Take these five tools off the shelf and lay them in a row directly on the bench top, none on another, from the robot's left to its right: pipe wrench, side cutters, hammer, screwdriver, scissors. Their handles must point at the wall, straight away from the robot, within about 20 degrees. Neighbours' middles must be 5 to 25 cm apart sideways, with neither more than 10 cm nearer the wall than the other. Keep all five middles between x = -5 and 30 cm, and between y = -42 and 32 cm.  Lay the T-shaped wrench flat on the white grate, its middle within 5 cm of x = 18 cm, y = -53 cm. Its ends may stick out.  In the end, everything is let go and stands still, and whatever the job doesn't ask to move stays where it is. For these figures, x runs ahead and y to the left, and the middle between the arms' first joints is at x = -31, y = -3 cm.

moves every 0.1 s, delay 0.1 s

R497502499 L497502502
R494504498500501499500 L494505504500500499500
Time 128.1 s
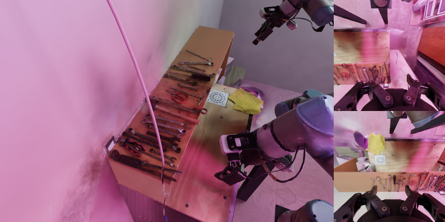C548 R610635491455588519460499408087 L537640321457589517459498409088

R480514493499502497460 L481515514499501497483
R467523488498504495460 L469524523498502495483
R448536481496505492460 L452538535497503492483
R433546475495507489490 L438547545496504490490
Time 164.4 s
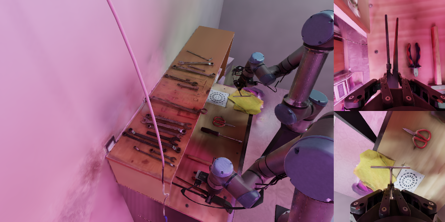C548 R626744520499597526400500498006 L552762340500600500545500589038

R442563523500508500494 L494531501500496500490
R440554524500504500494 L497520500
R446546521 L498512499500499500521
R453541519 L500507499500499500521
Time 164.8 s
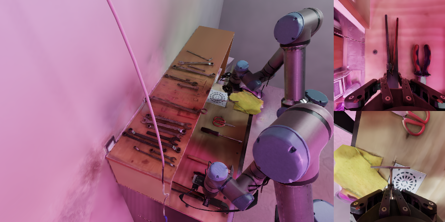C548 R612760526501597526400500506006 L550771341500600500541500591038

R466534513 L500503499500499500521
R477528509 L500502499500500500521
R487521505 L500501499500500500521
R493515502 L501501499500500500505
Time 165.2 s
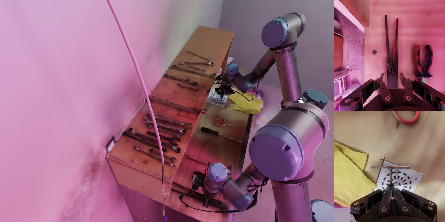C548 R603769530502597526400500506006 L550772341500600500540500592056

R497509501500500500522
R498506500500500500522
R499503500500500500522
R500502500500500500522
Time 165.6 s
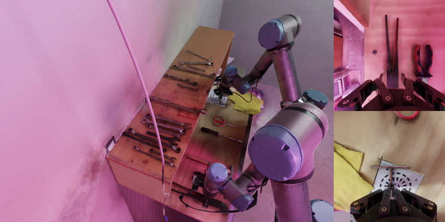C548 R602772530501597526400500506006 L550772341500600500540500592059

R500501500500500500510
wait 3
R500498499 L499497500
R500496498 L499494500
R502485496 L499481500
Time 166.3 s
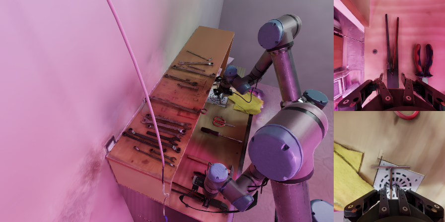C548 R602772530501597526400500506028 L550772341500600500540500592058

R503474493 L499468501
R512458489 L499448500
R519445486 L500431500
R530434484 L500416500
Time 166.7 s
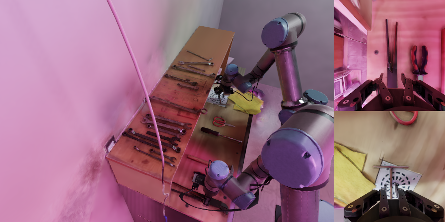C548 R603767529501597526400500506028 L550766341500600500540500592058

R539427483 L500406500
R546424482 L500408500
R550422481 L500414499
R548428482 L500433499
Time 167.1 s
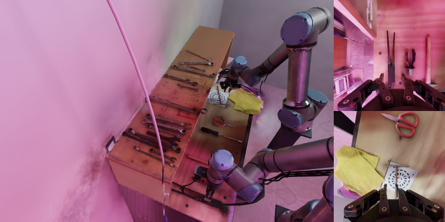C548 R611750525502597526400500506028 L550745341500600500540500592058

R544435483 L500450499
R534451487 L500469500
R525465490 L500482500
R515479493 L500490500
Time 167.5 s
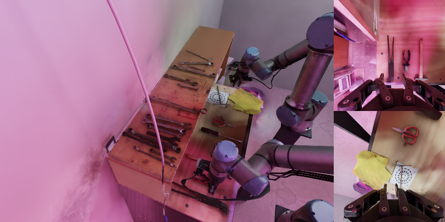C548 R621734522501597526400500506028 L550732341500600500540500592058

R509488495 L499495500
R505494497 L499497500
R502497498 L499498501
R501499499
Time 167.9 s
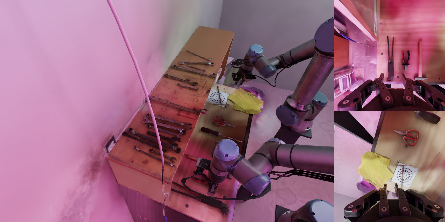C548 R624730521501597526400500506028 L550730341500600500540500592058

hold
hold
hold
hold
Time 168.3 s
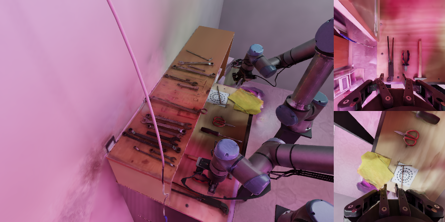C548 R624729521501597526400500506028 L550730341500600500540500592058

hold
hold
hold
hold
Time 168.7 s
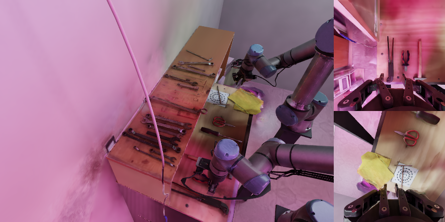C548 R624730520501597526400500506028 L550730341500600500540500592058

hold
hold
hold
hold
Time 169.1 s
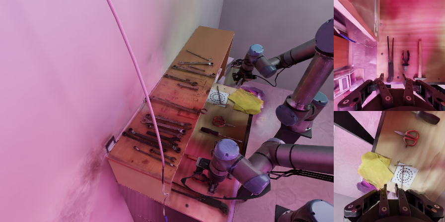C548 R624730520501597526400500506028 L550730341500600500540500592058

done
